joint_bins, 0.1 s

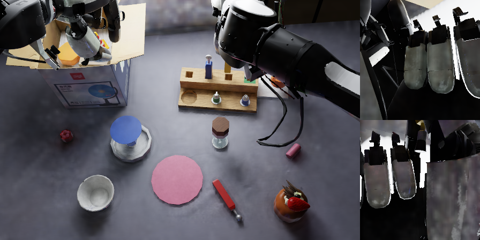R joints -6 -95 91 -57 -51 5, 594 -48 146, 9 49 -86, -99 17 0, 12, tips 40 89 65, 43 52 70, 22 73 5, 37 71 -9, 48 71 -25. L joints -1 -63 83 -6 23 61, 556 157 203, -21 -73 -65, 96 -27 -1, 23, tips 45 -95 69, 44 -46 72, 22 -72 11, 34 -72 -3, 47 -70 -18. Camera 136 -7 712, 47 7 -88, 1 -100 -8

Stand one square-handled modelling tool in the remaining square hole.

128 128 129 128 128 127 4 128 128 128 128 128 128 128 128 128 128 128 128 128 128 128 128 128 128 128 128 128 79 128 128 128 128 128 128 128 128 128 128 128 128 128 128 128
